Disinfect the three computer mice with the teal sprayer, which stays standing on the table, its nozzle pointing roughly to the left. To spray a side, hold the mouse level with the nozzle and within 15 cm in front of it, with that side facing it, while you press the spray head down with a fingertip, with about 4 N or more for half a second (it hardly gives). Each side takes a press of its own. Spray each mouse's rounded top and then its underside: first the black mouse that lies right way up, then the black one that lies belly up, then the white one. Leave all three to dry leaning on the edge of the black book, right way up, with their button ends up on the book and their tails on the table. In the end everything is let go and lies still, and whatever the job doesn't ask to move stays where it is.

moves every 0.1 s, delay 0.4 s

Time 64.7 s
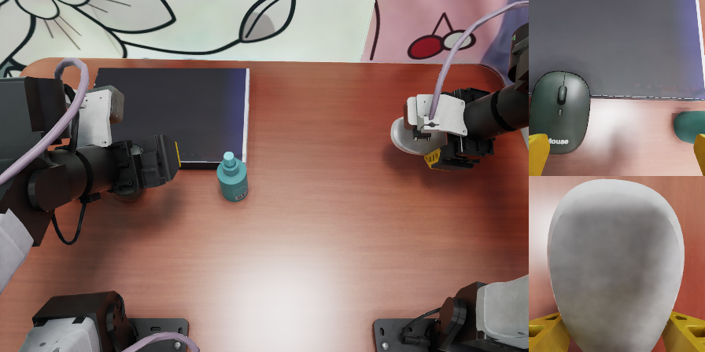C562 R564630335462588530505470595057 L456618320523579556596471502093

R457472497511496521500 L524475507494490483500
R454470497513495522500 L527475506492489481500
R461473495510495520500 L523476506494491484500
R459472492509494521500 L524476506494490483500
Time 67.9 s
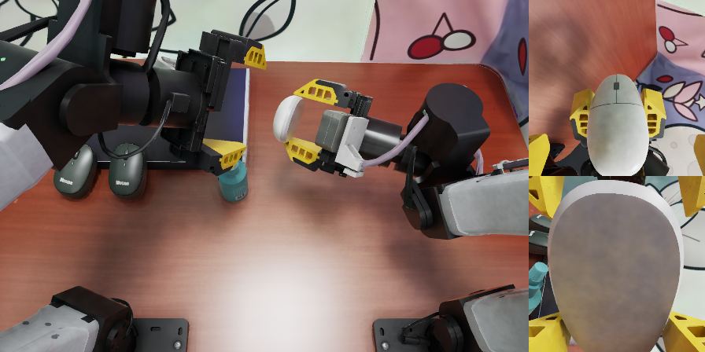C562 R509601327407502537526432568057 L497591321568563538526431567094

hold
L503502499
L506503498
L514507498
L517511500
L513514500498496502500
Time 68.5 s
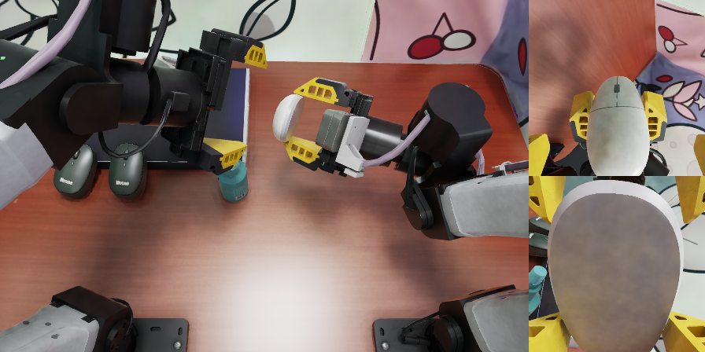C562 R509601327407501537526431568057 L497591321568562538526431567094

L508519500497495503495
L506520501497495504495
L505522500497496504490
L503522500497496504490
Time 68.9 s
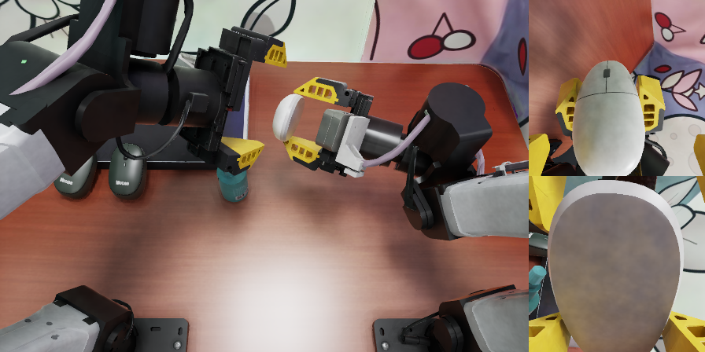C562 R509601327407501537526431568057 L505590320571560537527428564093

L502521500497496504491
L499520500497496504495
L499519501497497503500
L500518501498497503500
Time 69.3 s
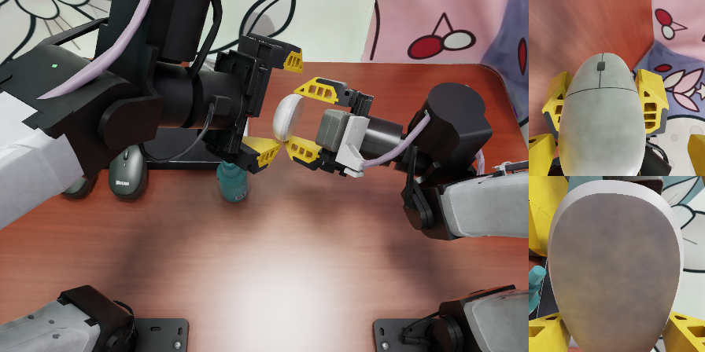C562 R509601327407501537526431568057 L508591320571560538527428565081

L501518500498497503500
L500517500498497503500
L498516500498497503500
L496516500498498503495
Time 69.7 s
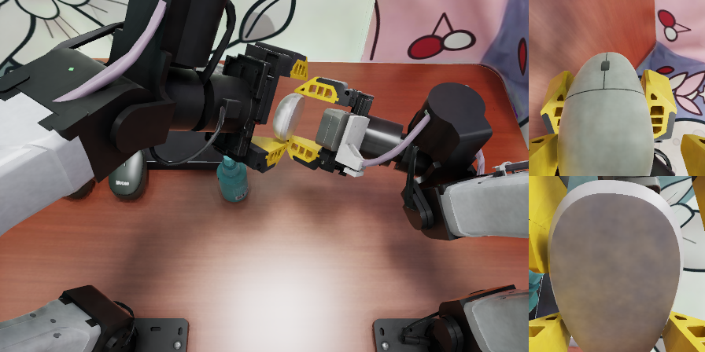C562 R509601327408501538527431567057 L510592321570561538526429566077

L495515500498498503495
L495514500499498503490
L495513500499498502490
L496511500499498502490
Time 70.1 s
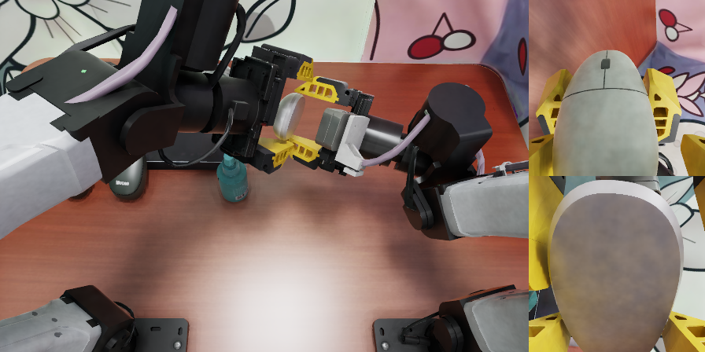C562 R509600327408501539527431567057 L511593320569561538526430566074

L497507500499499501490
L498504500500499501490
L498503500500499501490
L498503500500499501495
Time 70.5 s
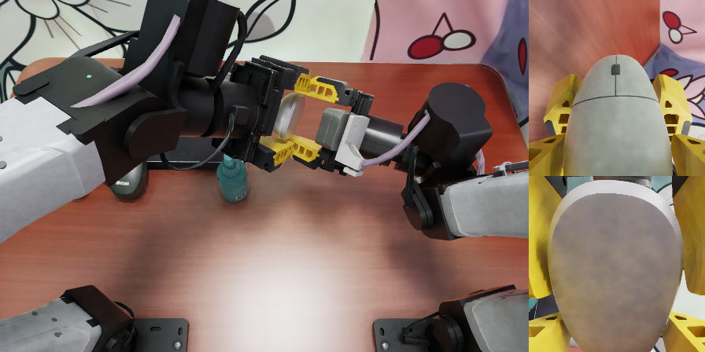C562 R509601327407501538527431567057 L511596320568563538527431567060

L498503500500499501495
L498503500500499501495
L498502500500499501505
L498502500
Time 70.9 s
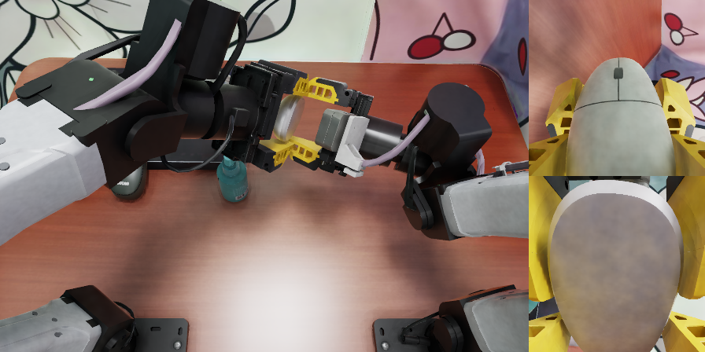C562 R509601327407502538526431568057 L511596320568562538526431567060

L498502501
L498502501
L498502501
L498502501
L499502501
L499502501
L499502501
L499502501
L499502501
L499502501
R500499501499500501528 L499502501
R500499501500500501528 L499502501
R500503501498500500515 L501498499
R501504501 L505490498501503497500
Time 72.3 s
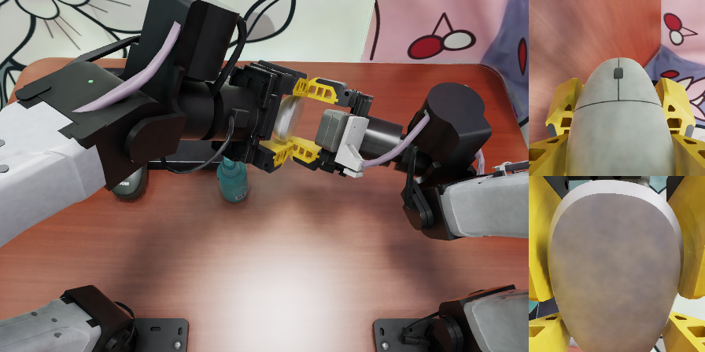C562 R509600327407501538526431567063 L510597320568563538526431567060

R501504502 L506489498500504496500
R500504501 L506490498500503496500
R501503501 L500489500501503496500
R501502502 L493490504501503497500
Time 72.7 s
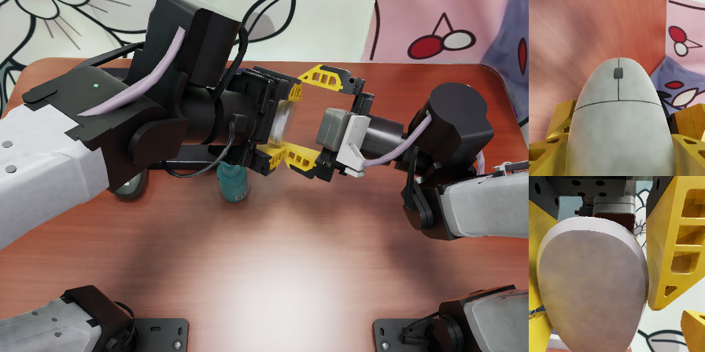C562 R508600327407500537527431567084 L509599321564566540527432568060

R500502501 L478491508504501501500
R500501501 L468492510508500505500
L467491507514500510500
L469492503518499514500
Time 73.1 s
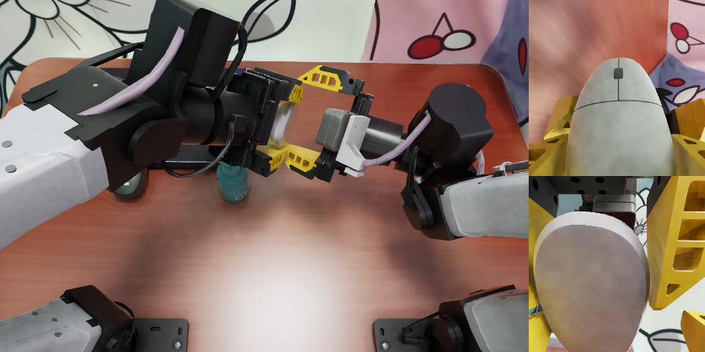C562 R508600327407501537527432568084 L507600321565566538527434570060

L469498500519498519500
L464507501518495522500
R508499497 L461513501518493524500
R517500493 L461515501518493525500
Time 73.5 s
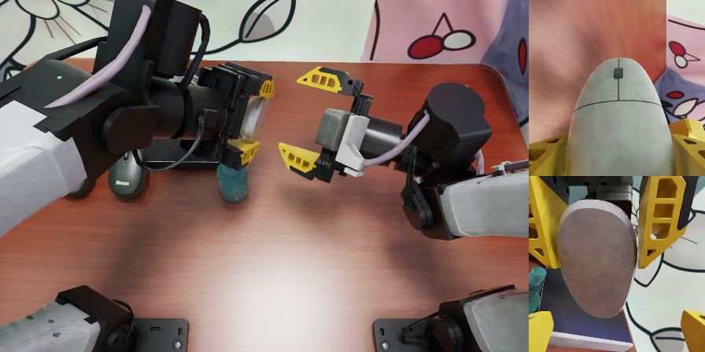C562 R508601327407501537527432568084 L497598323558567546532429563060

R522500489498501498500 L460515500517492525500
R523502484495502497500 L459515502517492526500
R509503485491504494500 L459514503518492526500
R496505491488506492500 L459513503518492526500
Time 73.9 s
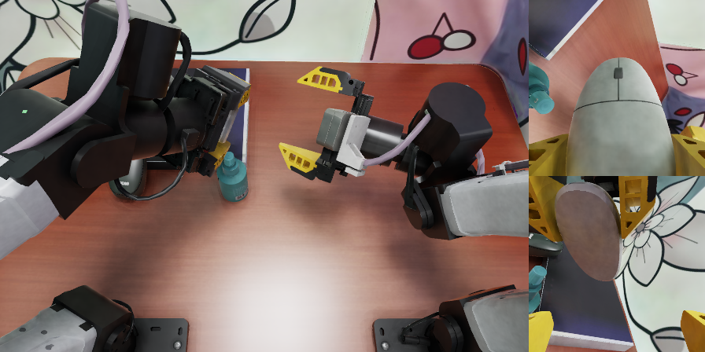C562 R510600327408501538527432568084 L488601322543569558542428555060

R486502499488509490495 L459512502518491526500
R482495509491512489495 L459511502517491527500
R484492514490515489490 L459511502517490527500
R486494515488517488490 L459510501517490527500
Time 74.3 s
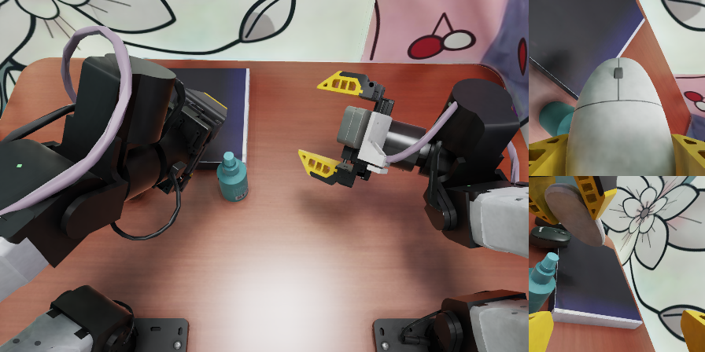C562 R514604323409514539525444579084 L477606321524567571556431547060

R489494513487518488490 L458510499516489528500
R490492512487518488490 L458510497515489528500
R492492511487518488490 L461509496513489527500
R492492510486518488490 L463507495512489526500
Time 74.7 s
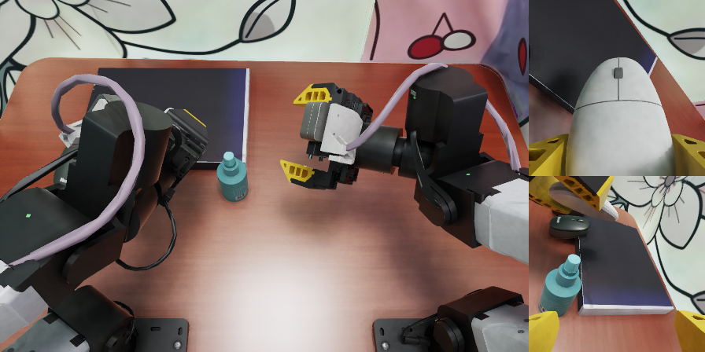C562 R506606322416538540523458588070 L466612321502555583569439539060

R492496508485518487490 L471504496509491521500
R491497507485518487490 L476503496506492517500
R490497507486518488490 L484501497500502529500
R490497507486518488490 L490499498494510543500
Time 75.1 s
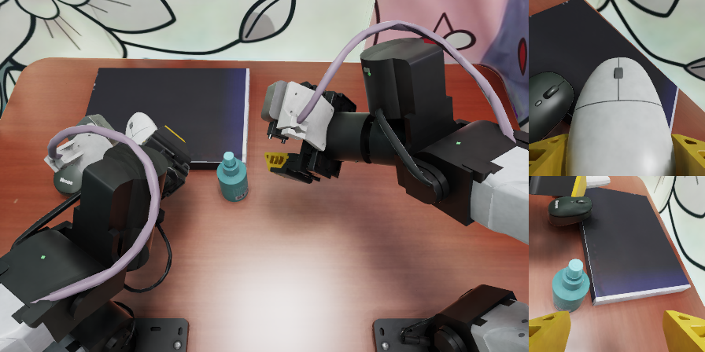C562 R502605322428556541527468591056 L457614320486542590577448537060

R489496505486518488490 L493499498488517558500
R488495504486518488490 L494499499484521568500
R486493503487518488490 L495500499482524574500
R486493504487518488490 L496500499481525577500
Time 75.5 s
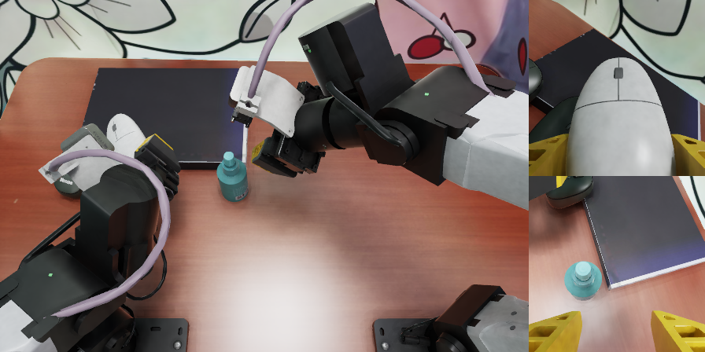C562 R498606321447578534535483592039 L452615320478536591590473533060

R485492503487518488490 L496500499481526578500
R485492502487518489490 L496500499480526579500
R484497501488517489490 L497500499481526577500
R485502501490516490491 L497500499482524571500
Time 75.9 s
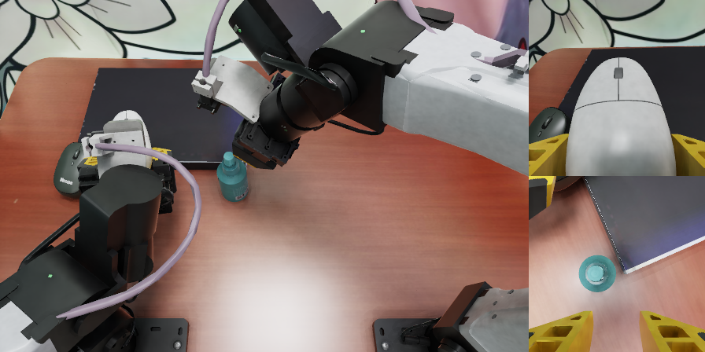C562 R494605320464590525543493590026 L452614320476536590594533512060

R488504501493513493493 L497500499486519557500
R492506502497510496495 L497500499490514545500
R495505502500507498495 L497501499492510535500
R497507501500504498500 L497501499494508529500
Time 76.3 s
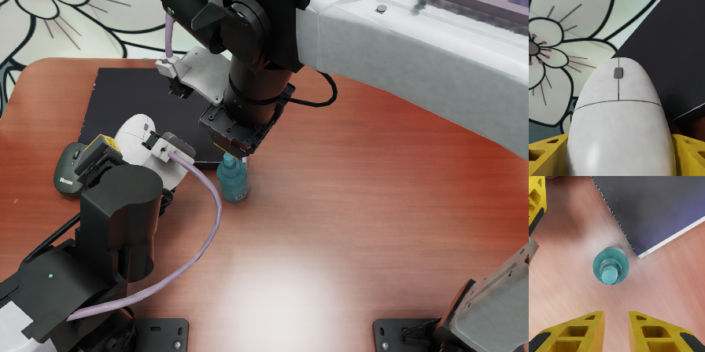C562 R490604319481598512556500583010 L452614320475535590546586479060

R498508501500503498500 L498501499494507526500
R498510501500502498500 L498501499495507525500
R498509501 L498501499496506521500
R498507500 L497500499498503514500
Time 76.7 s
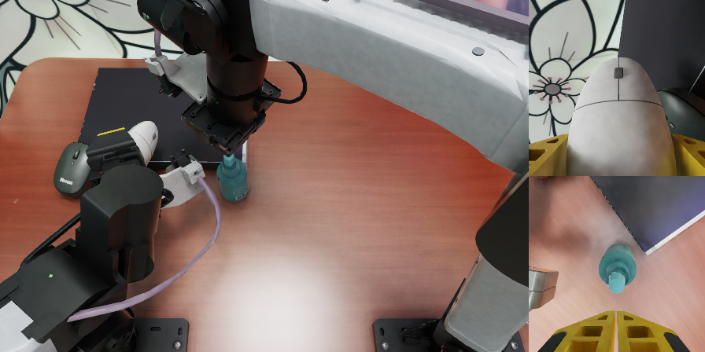C562 R488607319486599509562502579000 L452614320475535590504594465060

R499507499 L497500499499501508500
R500507499 L497500499500500504500
R500507499 L497500499
R500507499 L498500499
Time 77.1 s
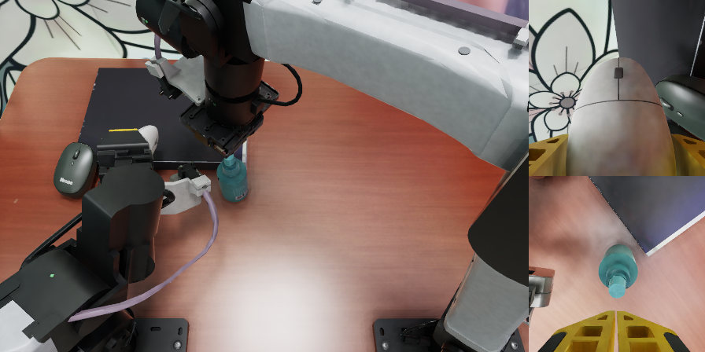C562 R488608319486599509562502578000 L452614320474535590484590461060

R501507498500501497500 L498500499
R502507499500501497500 L497501499
R503505499 L498501499
R502502500
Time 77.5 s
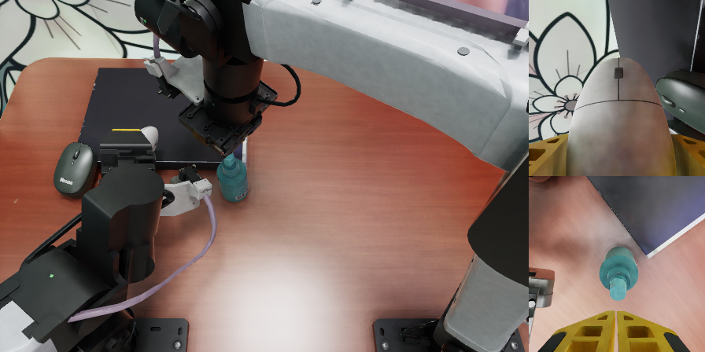C562 R487608319486599509563502578000 L452614320474535590482590460060

hold
hold
hold
hold
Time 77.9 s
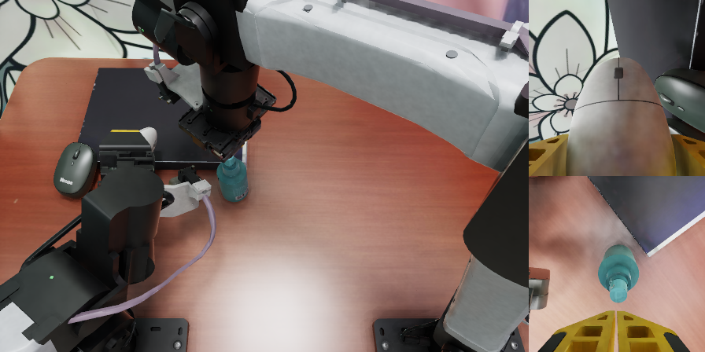C562 R488609319488599509563500577000 L452614320473534590482590460060

R497502502
R495504504
R495507504
R496508503
R498510502
R501515500
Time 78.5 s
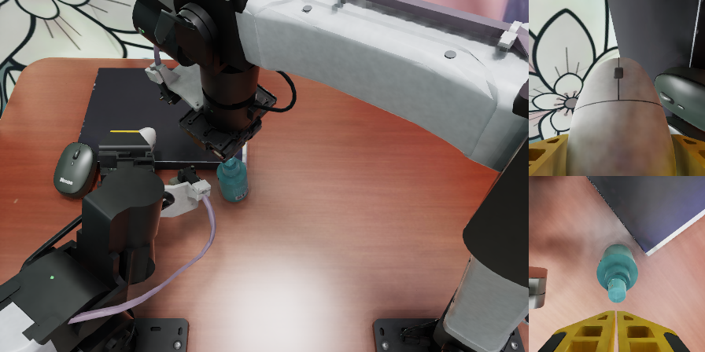C562 R487611320489599509563500577000 L452614320473534590481590461060

R504517497498500498500
R506517495497500497500
R506518495496500496500
R508522493495500494500
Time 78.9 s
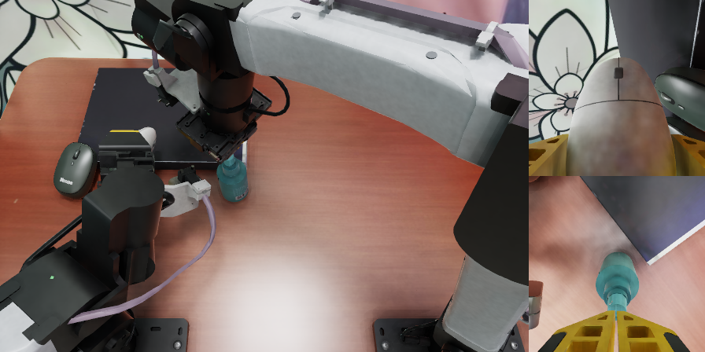C562 R486614320488599510563500577000 L452614320473534590481590461060

R508522493495500494500
R508522493495500494500
R508522493495500494500
R508522493495500494500
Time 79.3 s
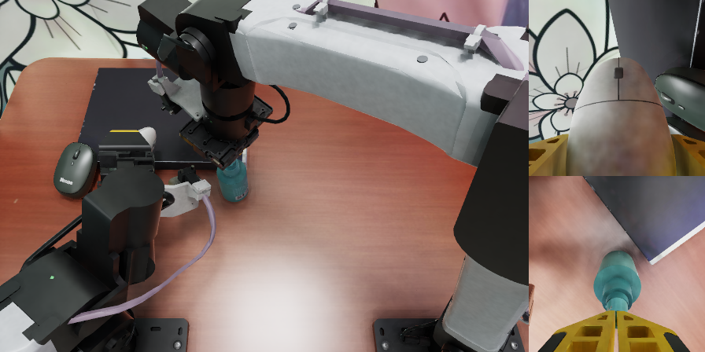C562 R487616320488599509563500577000 L452614320473534590482590461060

R508522493495500494500
R508522493495500494500
R508522493495500494500
R508522493495500494500
R504509497498500497500 L503500500499503497500
R500496500500500501500 L505500500498506494500
R500490500 L510500500496511490500
R500484500 L513500501494515487500
R499482501 L518497502494518485500
R496482504502500503500 L523493502494521484500
R495485504502500503500 L527488502495523483500
R496488503 L529484502497525483500
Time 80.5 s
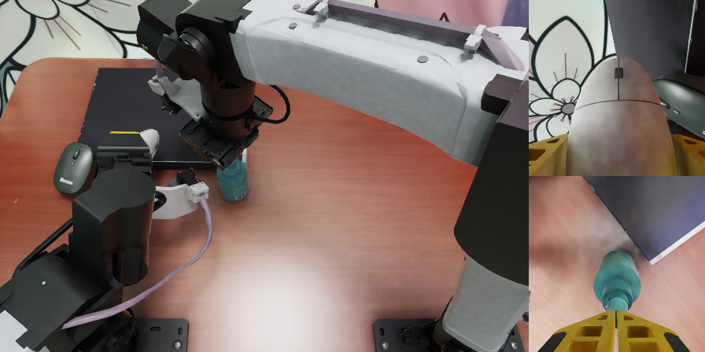C562 R488615319490599508563500577000 L452617319482540590487589457060

R496489504 L530482502497526483500
R496489504502500503500 L531482500497527483500
R496489504 L530483499498525485500
R496489503 L529484498498523487500
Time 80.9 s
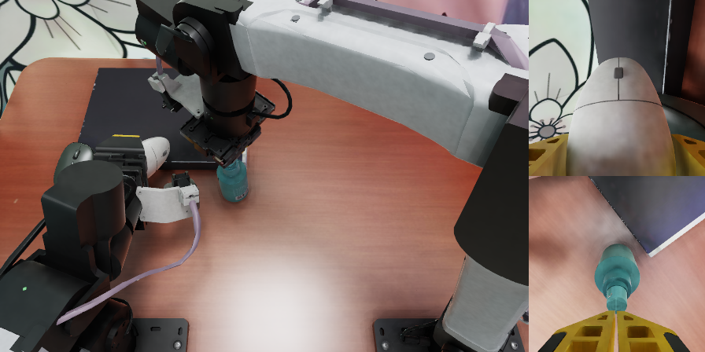C562 R488613319490599508563500577000 L455618319501549587495587451060

R497491503 L523483498495509475500
R498494501 L517482500492494463500
R499496501 L512482500486480449500
R500498500 L508483501481471440500
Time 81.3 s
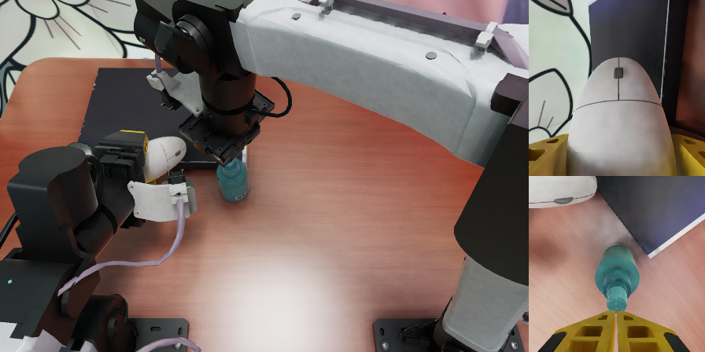C562 R487612320489599509563500577000 L459618319521552583500585447060

R500498500 L505483502478465434500
L504483502476463432500
L503483502476461431500
L503483503475461430500
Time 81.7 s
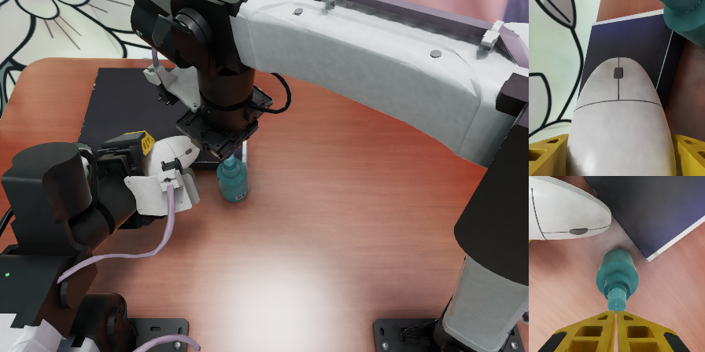C562 R487611320488599510563500577000 L462618319530552580547565440060

L503483503475460430500
L503483503475460430500
L502482503476460430500
L502482503476460430500
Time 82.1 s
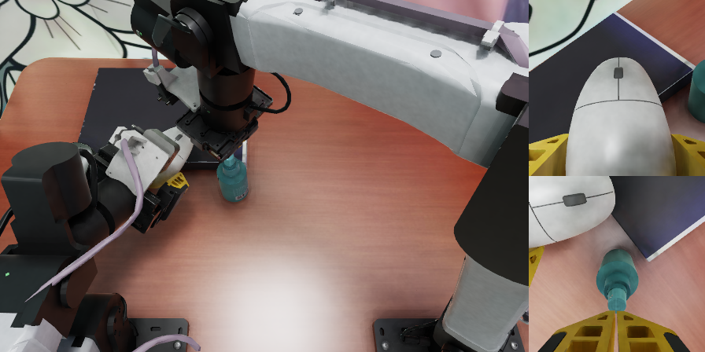C562 R487611320488599510563500577000 L462619319532552579592504461060

R500502500 L502482503476461430500
R500505500 L502482503476461430500
R501511500 L502483503477463434500
R502518499 L503483503479465438500
